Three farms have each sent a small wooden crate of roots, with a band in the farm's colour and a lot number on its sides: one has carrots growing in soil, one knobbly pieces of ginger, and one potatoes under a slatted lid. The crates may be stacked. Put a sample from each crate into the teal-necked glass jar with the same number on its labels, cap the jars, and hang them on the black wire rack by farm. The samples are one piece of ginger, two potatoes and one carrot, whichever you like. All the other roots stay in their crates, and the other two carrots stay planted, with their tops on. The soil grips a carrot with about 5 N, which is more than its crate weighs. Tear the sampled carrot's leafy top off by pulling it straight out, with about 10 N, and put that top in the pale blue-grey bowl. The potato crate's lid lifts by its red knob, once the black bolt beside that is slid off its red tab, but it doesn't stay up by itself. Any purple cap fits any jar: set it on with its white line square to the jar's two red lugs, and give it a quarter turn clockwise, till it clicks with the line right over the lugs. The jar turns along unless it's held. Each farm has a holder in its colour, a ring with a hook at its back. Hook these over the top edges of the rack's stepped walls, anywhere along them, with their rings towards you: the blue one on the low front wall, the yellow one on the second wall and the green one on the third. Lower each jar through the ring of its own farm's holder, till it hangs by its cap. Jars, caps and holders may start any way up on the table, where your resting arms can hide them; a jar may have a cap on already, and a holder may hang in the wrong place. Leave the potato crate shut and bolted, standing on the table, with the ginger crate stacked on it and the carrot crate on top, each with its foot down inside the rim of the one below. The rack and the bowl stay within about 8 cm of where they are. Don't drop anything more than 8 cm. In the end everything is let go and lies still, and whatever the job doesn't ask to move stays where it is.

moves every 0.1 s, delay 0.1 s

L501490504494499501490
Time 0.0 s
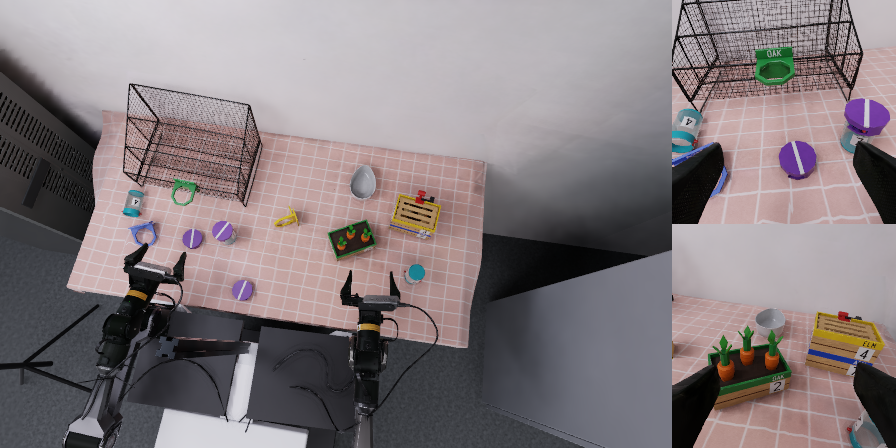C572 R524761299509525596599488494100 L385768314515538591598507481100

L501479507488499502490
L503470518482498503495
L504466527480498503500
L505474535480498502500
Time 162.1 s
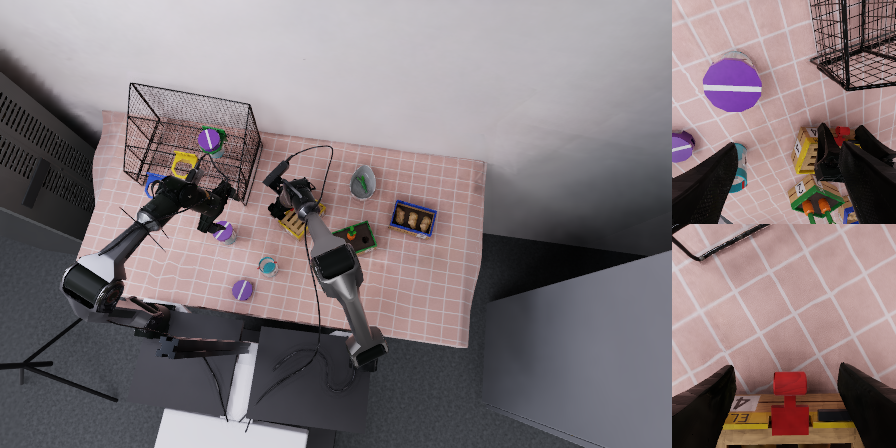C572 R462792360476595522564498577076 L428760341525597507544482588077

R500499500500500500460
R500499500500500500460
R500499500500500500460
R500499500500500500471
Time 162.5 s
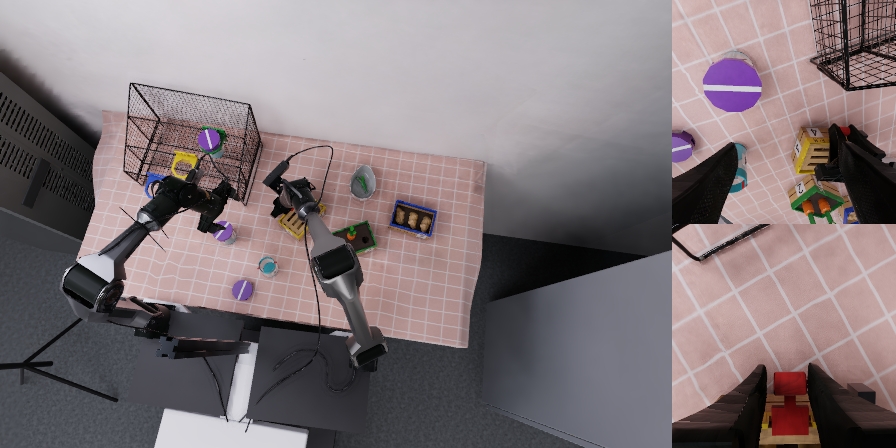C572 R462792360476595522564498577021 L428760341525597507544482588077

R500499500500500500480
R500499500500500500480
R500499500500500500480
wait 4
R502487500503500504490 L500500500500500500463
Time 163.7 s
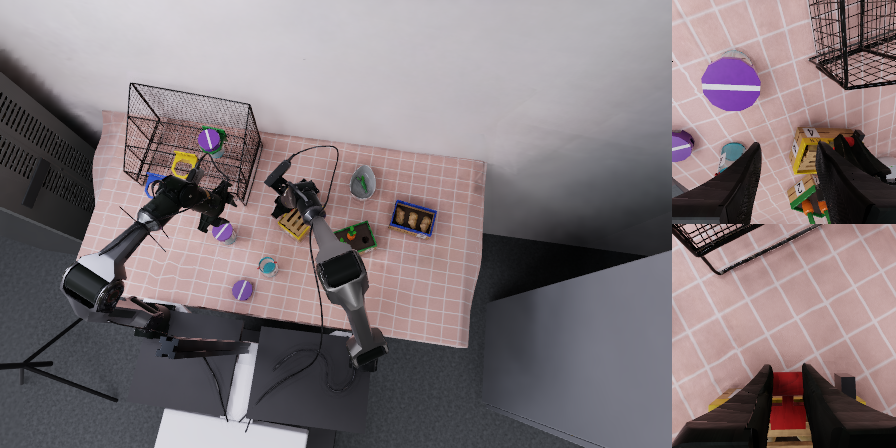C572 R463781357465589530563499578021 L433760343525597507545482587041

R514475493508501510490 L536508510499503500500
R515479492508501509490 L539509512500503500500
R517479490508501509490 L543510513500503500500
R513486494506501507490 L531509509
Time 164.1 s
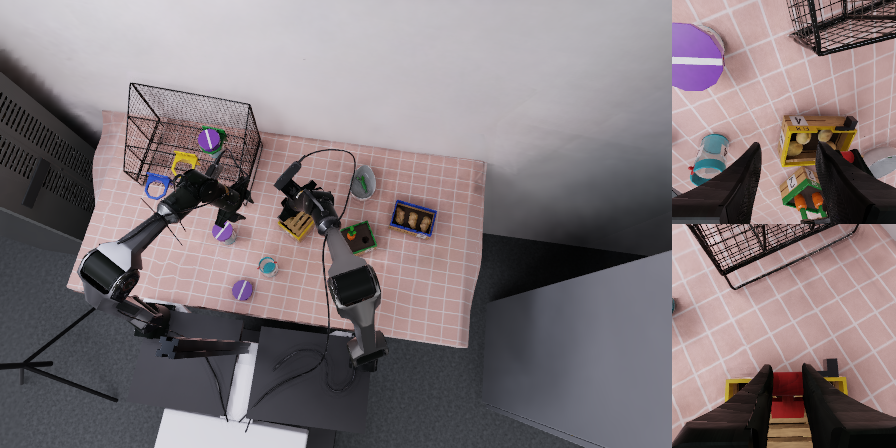C572 R467774354457583536563499578021 L443762346526596506548482586041

R513489494506501506490 L531510509499503500500
R514490492506501506490 L535511510499504501500
R517488490506501507490 L542512512499505501500
R512492494504501505490 L530510507499503501500
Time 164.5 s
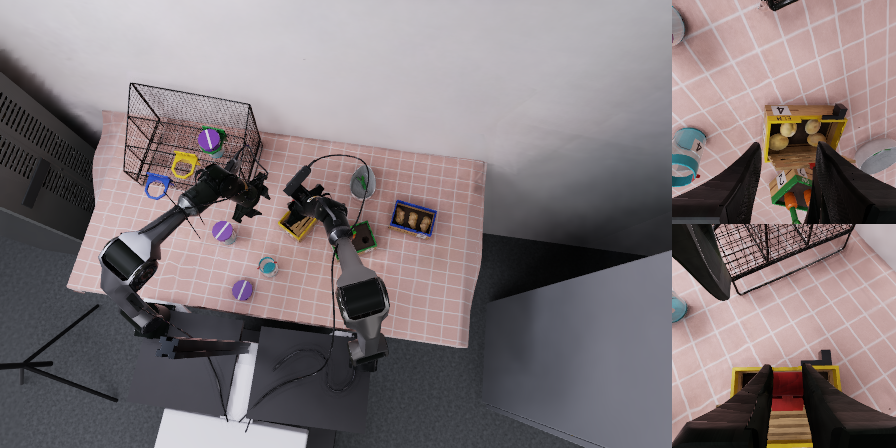C572 R471770351451577541563499578021 L454764350526596505551481584041

R511494494504500505490 L527511506499503500500
R511495494504500504490 L526512506500503500500
R512495493504500504490 L528512507500504500500
R509496495503501503490 L522511505499503501500
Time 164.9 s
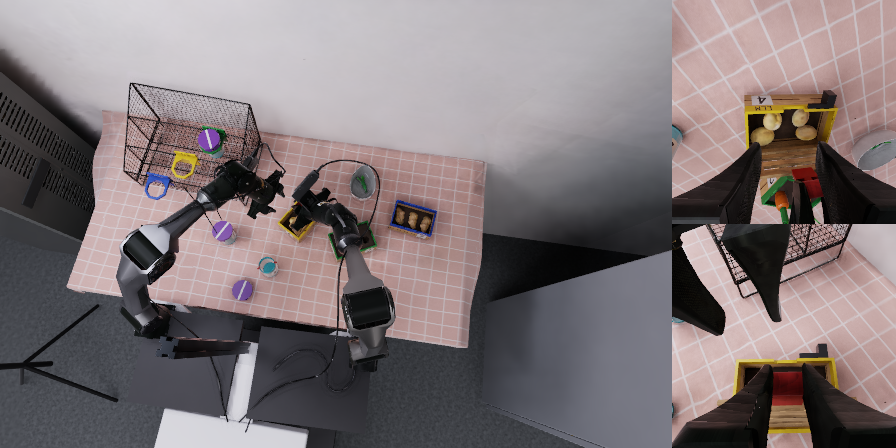C572 R475768348447572544563499577021 L464767353527596504554481582041

R508497496502500503490 L518511504499503501500
R507498497502500502490 L515511503499504501500
R507498498 L514511502500504501500
R507499498502500501490 L512510501500504501500
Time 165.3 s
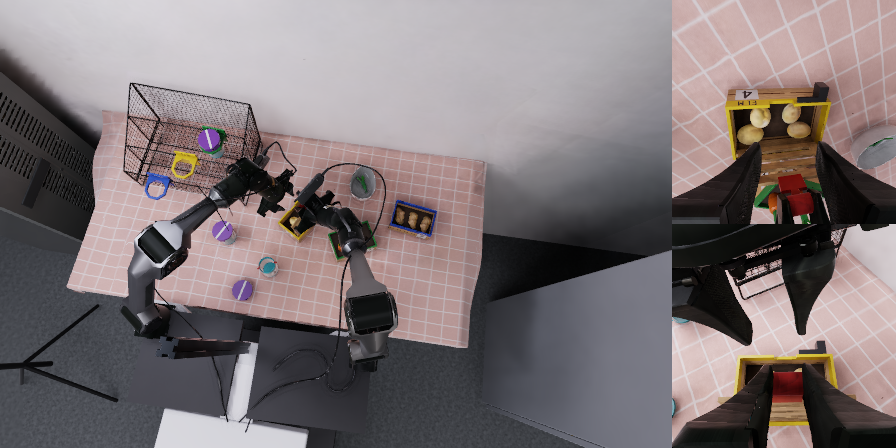C572 R476767347446570546564499577021 L468769354526596503556482581041

R506499498 L511509501500504500500
R505499499 L508507500500503500500
R504499500 L507508501500503500500
R504500501 L508509500500504501500
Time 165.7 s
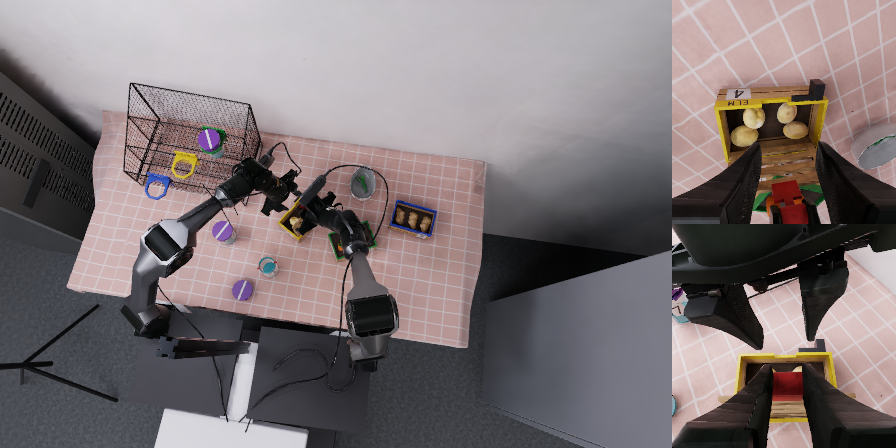C572 R477767347445569546564499577021 L470771354526596503558482579041

R504500501 L509510500500505501500
R503500501 L507509499499504500500
R502500501 L505507499
L504505499
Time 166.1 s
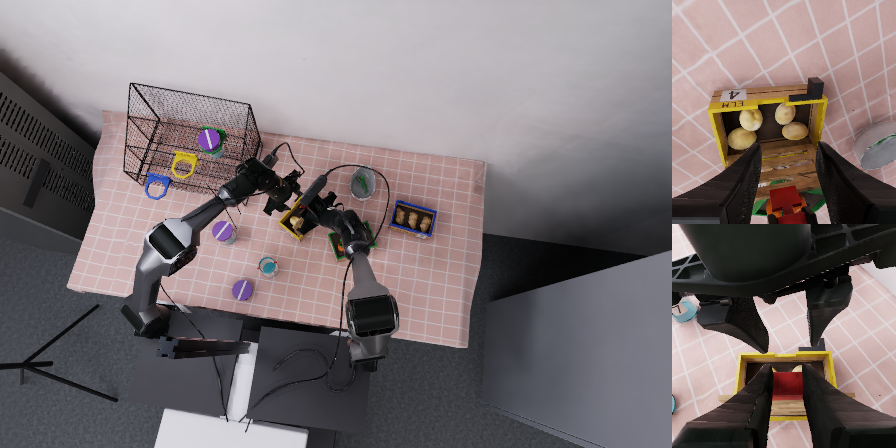C572 R477767347445569547564499577021 L471772355526596503560482578041

L503505499
L503504499
L503504499
L502504499
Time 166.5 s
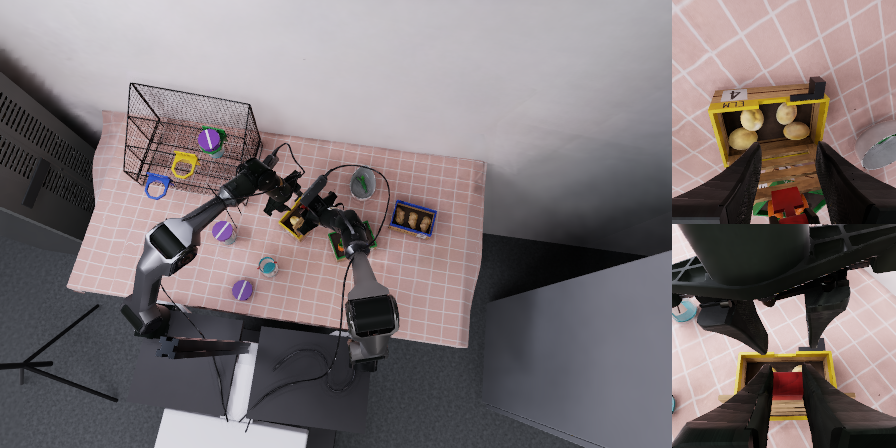C572 R477767347445569547564499577021 L471773355526596502561482577041

L502502499
hold
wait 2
L503509502499503498495
L505518504497506496495
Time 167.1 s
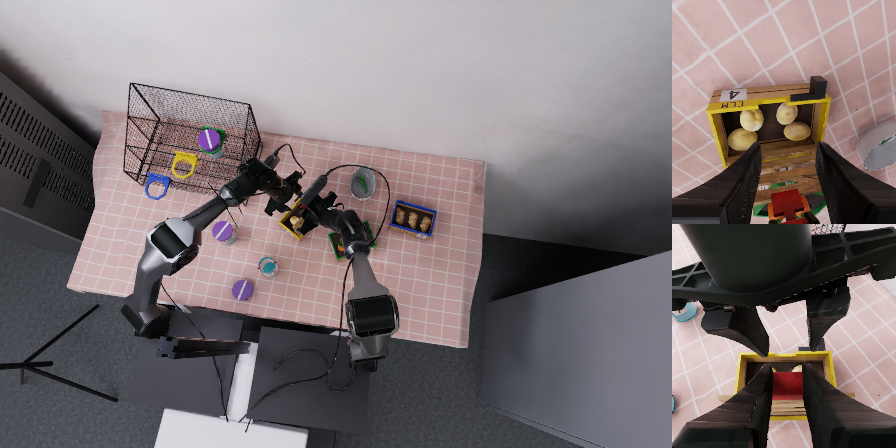C572 R477767347445569547564499577021 L472775354527596500563483576037

L507525506496507494500
L508528508496507493500
L509529506497504495500
L509527503499502497500
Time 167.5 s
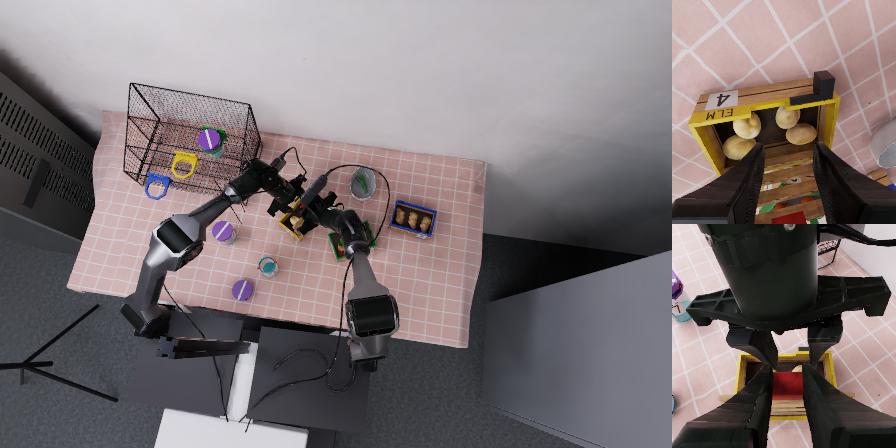C572 R477767347445569547564499577021 L475782355532594493567483572036

L507520501
L506517501
L506516500
L506516499
